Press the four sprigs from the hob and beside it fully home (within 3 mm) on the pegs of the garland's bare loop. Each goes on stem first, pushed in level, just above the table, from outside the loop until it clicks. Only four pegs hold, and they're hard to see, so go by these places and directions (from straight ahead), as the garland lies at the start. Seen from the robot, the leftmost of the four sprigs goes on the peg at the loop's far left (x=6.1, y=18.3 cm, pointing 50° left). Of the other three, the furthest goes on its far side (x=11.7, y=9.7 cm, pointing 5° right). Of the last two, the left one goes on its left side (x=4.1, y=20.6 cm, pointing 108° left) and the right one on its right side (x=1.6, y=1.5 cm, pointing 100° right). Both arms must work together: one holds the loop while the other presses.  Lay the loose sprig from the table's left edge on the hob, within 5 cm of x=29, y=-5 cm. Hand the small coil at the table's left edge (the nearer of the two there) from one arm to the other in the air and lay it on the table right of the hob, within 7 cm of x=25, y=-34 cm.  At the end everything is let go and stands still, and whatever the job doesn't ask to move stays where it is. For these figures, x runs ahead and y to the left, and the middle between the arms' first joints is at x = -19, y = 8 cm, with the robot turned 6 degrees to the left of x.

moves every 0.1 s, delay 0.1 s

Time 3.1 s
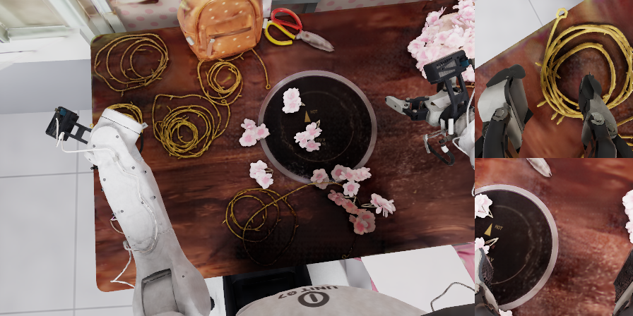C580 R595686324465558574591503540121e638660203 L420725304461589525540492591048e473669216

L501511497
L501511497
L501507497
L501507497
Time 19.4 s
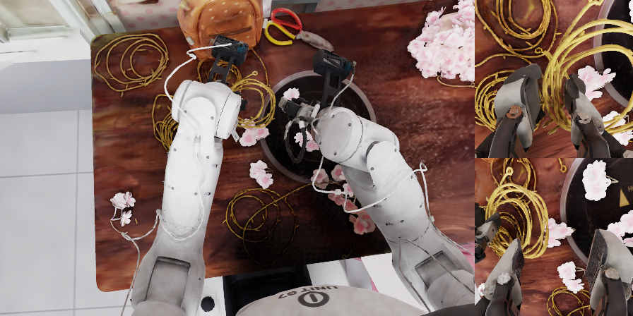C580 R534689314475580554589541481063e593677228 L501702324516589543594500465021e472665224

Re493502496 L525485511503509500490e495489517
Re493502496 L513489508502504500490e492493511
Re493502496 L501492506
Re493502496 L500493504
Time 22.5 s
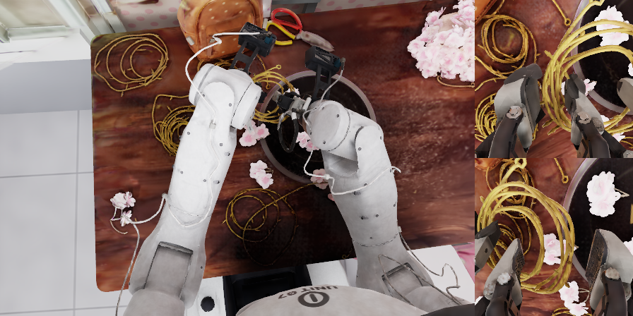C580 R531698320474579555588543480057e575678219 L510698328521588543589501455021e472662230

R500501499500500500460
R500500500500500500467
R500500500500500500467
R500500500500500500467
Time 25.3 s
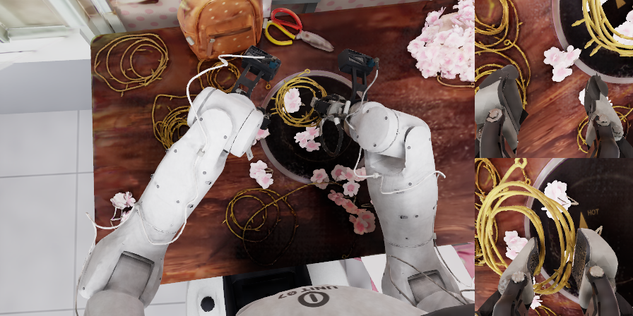C580 R551702319470580552591540492034e589679217 L510695312521590538587501451061e452660229

R541506500500495497490 L507521472496504502506
R530504500500497498490 L505519476496503501500
R529504499500497498490 L505520476497503501509e485497497
R533506498500495498490e537492497 L506522473496503502509e483495498
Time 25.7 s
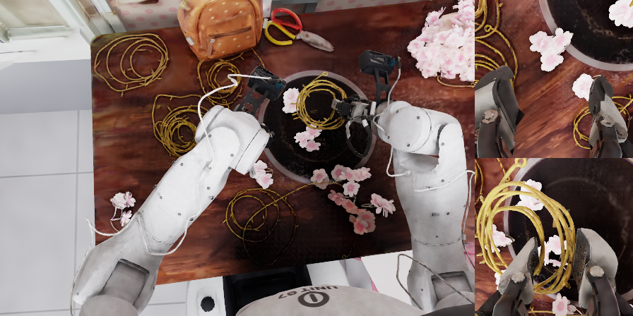C580 R563703319468580550593538499034e601678217 L512701303521592534585500447069e449661226

R539507498500495497490e544489497 L504523472496504504505
R532506499500496497490 L505515480498503502500
R529505499500496498490 L505517477497503501509
R533505499500495498490 L506521472496503502509e490497498
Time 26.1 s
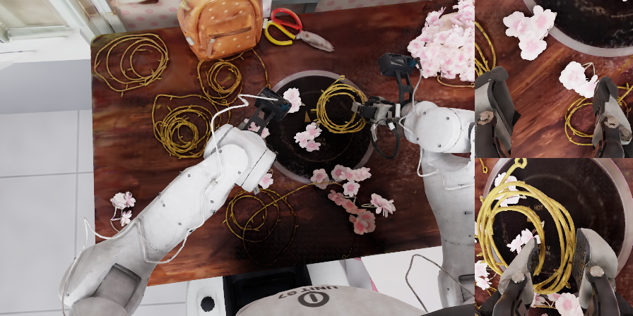C580 R576705318466581548593536506034e613675215 L514708294519594530583501444077e445661225

R540506499500495497490e537484497 L507525469495503502506e489495500
R529504498500497498490e535483498 L503517479498503503500
R531505498500496497490 L502510486499502502500
R533506497500494498490 L503508488498502501500
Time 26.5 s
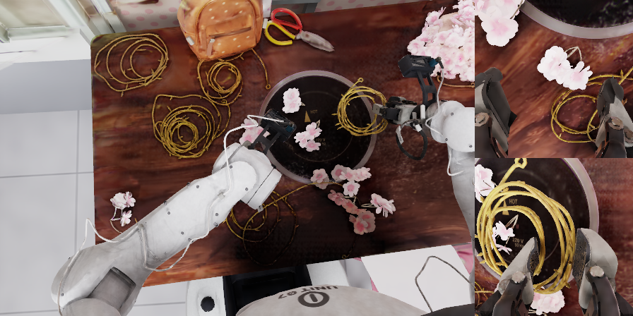C580 R588707317465582545593533513034e624670214 L516715285518595525581501441084e442660224

R540506499500496497490 L503511486498502500500e493493505
R529504499499497498490e525482499 L502510488e491491508
R528504499499496499490e527480500 L498504496
R535506498500495497490
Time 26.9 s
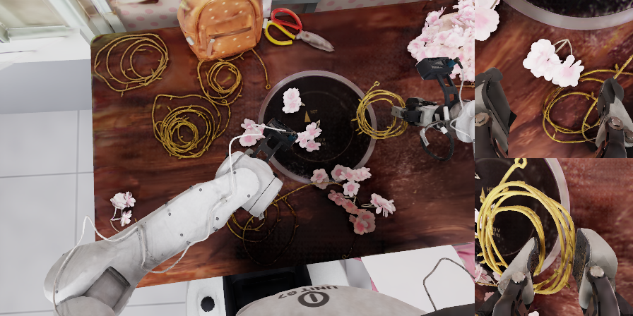C580 R600708317463582543593532520034e631665214 L517718281518596523579499439084e440658225

R540507498500495497490
R529504499500497499490 Le495490511
R529504500500497499490e517483501 Le494487513
R532505499500495498490e520480503 L497500502
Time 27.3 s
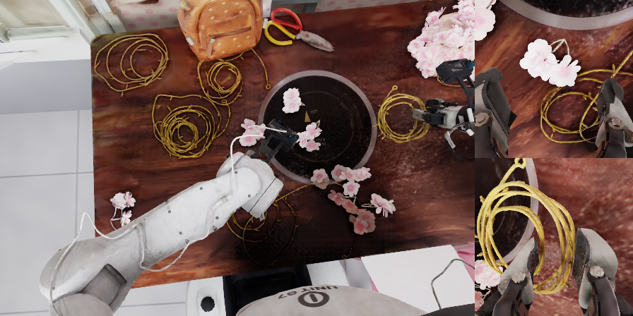C580 R613710316462583540592529527034e638660214 L517718281518596523579499439084e439657227

R540506497499495496490
R528504498499496498490
R528506500500497499490 Le496489511
R531509500501495498490 Le495487513
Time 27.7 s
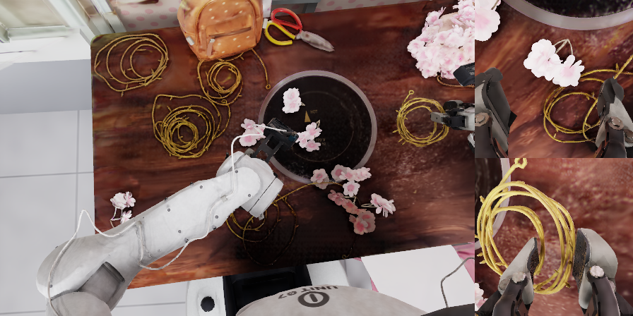C580 R625713315461585537590527534034e643654215 L517718281518596523579499439084e438655228

R532511500500495498490e508488509 L497500502
R522514501e504493508
R513517501
R505513500 Le498489510
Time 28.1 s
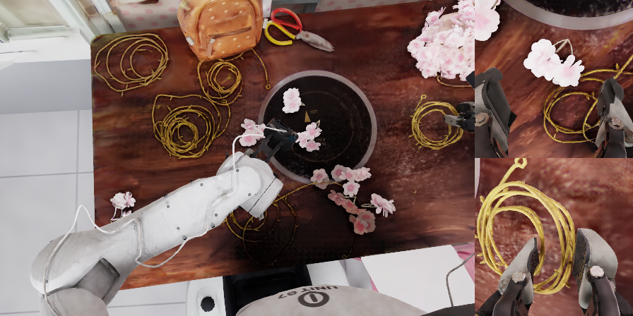C580 R636718315461585535589525539034e645651218 L517718281518596523579500439084e437653230

R500511501 Le497488511
R499511502 L498499502
R499512501
R500510501
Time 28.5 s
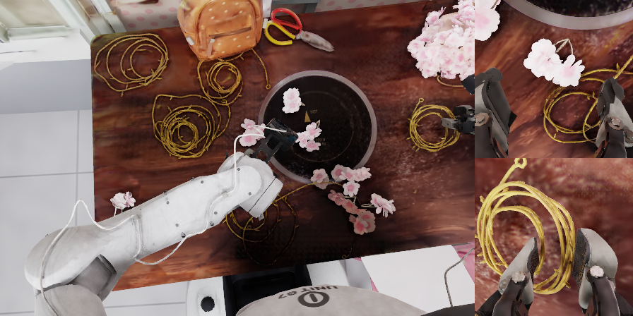C580 R636723315461585535589525539034e643653219 L517718281518596523579500439084e436650232

R500508501
R499505501 Le499491509
R499505501 Le499490509
R499505502
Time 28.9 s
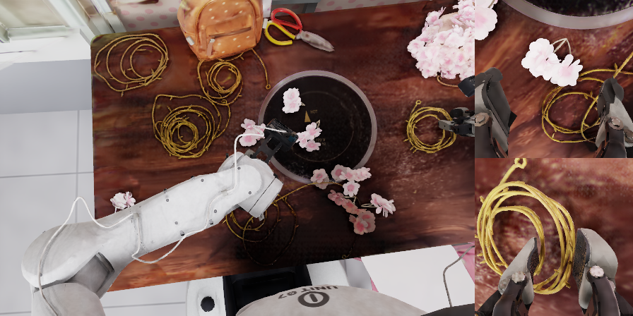C580 R636727315461585535589525539034e642654220 L517718281518596523579499439084e436649233

R499507501
R499504502
R500502501
hold
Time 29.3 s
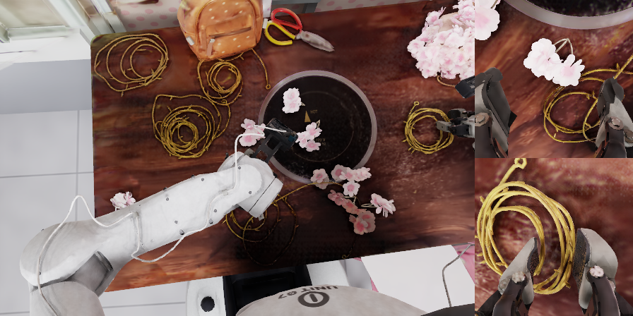C580 R636729315461585535589525539034e641655220 L517718281518596523579500439084e436648234

hold
hold
hold
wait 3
R500500500500500500522 L501506500
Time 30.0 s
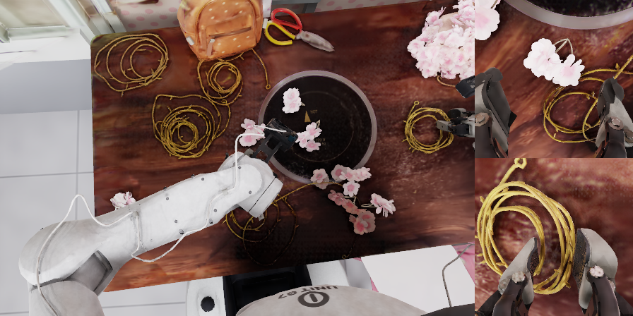C580 R636729315461585535589525539034e641655220 L517718281518596523579500439084e436647234

R500500499500500500522 L501511500
R500500499500500500518 L500519499
L500524496498501501500
R500491500 L500524495
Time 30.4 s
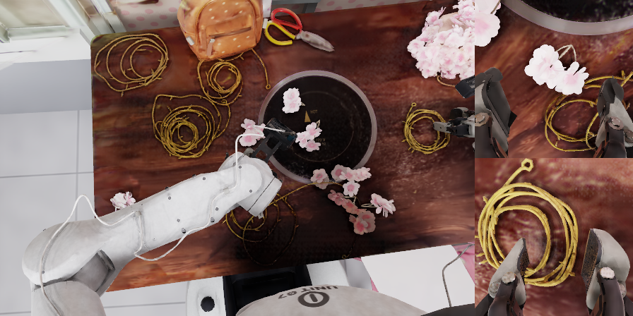C580 R636729315461585535589525539054e642655220 L517722282518595524579500439084e436648234

R500484500 L501521496
R502483500 L501518496
R502491499 L500511496
R501492499 L500507496
